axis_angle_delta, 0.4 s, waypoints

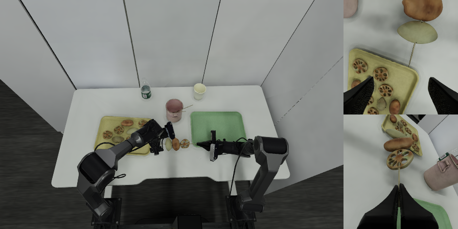R 293 -135 66, 31 87 -40, 81 -2 59, 1. L 294 94 117, 21 6 -98, -96 -18 -21, 82. Camera -96 30 1034, 50 -2 -86, -2 -100 2

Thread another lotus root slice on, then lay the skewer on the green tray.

right position: 0.0 0.0 0.0; rotation: -0.32 -0.81 0.49 0.1; gripper: 0.0
left position: 3.3 3.3 -0.1; rotation: -0.21 0.13 0.97 20.0; gripper: 8.4
